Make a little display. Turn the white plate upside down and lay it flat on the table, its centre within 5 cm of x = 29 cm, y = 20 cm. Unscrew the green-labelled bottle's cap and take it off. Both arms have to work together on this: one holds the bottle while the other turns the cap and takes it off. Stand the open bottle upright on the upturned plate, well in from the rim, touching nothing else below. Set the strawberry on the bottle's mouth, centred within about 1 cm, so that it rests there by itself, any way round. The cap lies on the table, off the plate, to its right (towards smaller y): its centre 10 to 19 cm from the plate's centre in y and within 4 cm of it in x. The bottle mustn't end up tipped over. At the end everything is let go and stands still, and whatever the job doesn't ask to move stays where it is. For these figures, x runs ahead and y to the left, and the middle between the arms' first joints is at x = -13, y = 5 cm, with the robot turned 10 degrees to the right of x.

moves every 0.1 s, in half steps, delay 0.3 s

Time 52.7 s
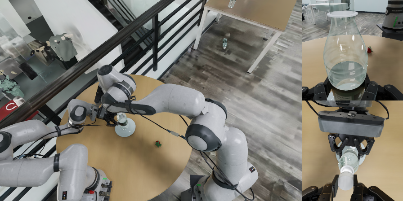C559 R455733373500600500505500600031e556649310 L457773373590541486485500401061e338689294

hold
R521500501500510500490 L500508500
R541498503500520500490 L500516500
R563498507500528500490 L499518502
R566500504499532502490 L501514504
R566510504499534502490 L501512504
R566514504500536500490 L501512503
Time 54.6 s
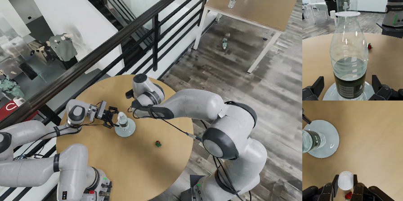C559 R491755377500600500581501558031e570638302 L452775374590541486485500401089e338690293

R500566500502522501490 L467478504
R500566500502522501490 L476482502
R499566502500522500490 L483486500
R499566502501522498490 L482484502
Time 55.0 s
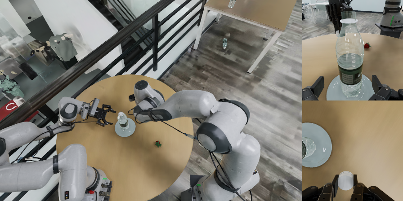C559 R492769377500600499591500542031e567642307 L442770375590541486485500401089e338688287

R499566502501522498490 L480482502
R497560501503520499490 L483484500
R497538501502512501490 L490490499
R499530502500510500490 L492490499
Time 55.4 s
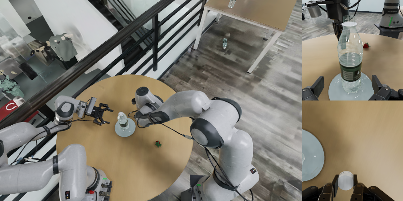C559 R492783377500600499596500526031e563647312 L438768376590541486485500401089e338687285

R501528503500512500490 L489488501
R497532501500510500490 L487488500
R496522499 L492492499
R498512499 L498494499
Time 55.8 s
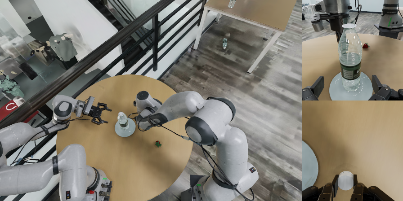C559 R493792377500600500599500516031e560651316 L436766376590541486485500401089e338686283

R499512502 L500494500
R500516500 L501496498
R497516501
R499514502
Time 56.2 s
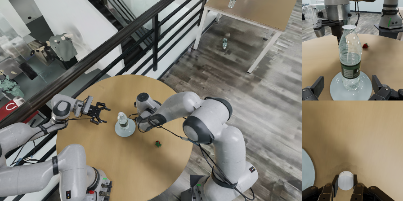C559 R492796377500600499599500513031e559653318 L435765376590541486485500401089e338686282

R499514502
R500510500501502498516
R498500499501502498516
R498496499500500500516
